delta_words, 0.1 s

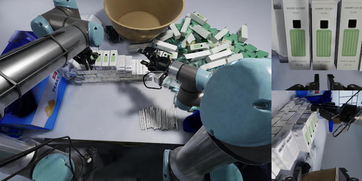R 18 511 424, -75 27 61, -20 -96 17, 67. L -265 586 415, 0 97 -26, 100 0 0, 18. Camera 750, -2 91 42, 100 2 0

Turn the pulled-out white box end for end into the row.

R right 0 tipaway 0 open 1 L right 21 up 60 away 15 tipaway 0 open 29
